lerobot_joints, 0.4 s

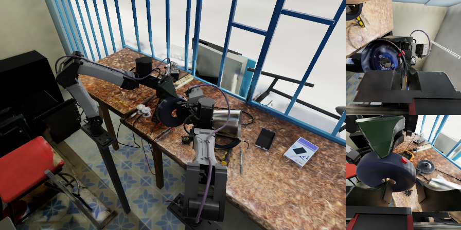R joints 34 64 39 13 -29 -5, 254 -50 231, 43 88 -18, 90 -44 -2, 64. L joints -34 79 48 27 43 -90, 235 -13 300, 21 -98 -5, 6 -4 100, 8. Camera -278 -458 853, 54 48 -70, 67 -75 0
{"right_j1.pos": 34.1, "right_j2.pos": 63.8, "right_j3.pos": 38.5, "right_j4.pos": 13.3, "right_j5.pos": -29.2, "right_j6.pos": -5.1, "right_grip.pos": 74, "left_j1.pos": -34.4, "left_j2.pos": 78.8, "left_j3.pos": 48.0, "left_j4.pos": 26.7, "left_j5.pos": 43.2, "left_j6.pos": -90.5, "left_grip.pos": 9}

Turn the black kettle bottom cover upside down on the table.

{"right_j1.pos": 34.1, "right_j2.pos": 64.0, "right_j3.pos": 38.7, "right_j4.pos": 11.7, "right_j5.pos": -29.2, "right_j6.pos": -5.3, "right_grip.pos": 27, "left_j1.pos": -34.0, "left_j2.pos": 78.6, "left_j3.pos": 47.7, "left_j4.pos": 27.3, "left_j5.pos": 43.7, "left_j6.pos": -90.8, "left_grip.pos": 41}
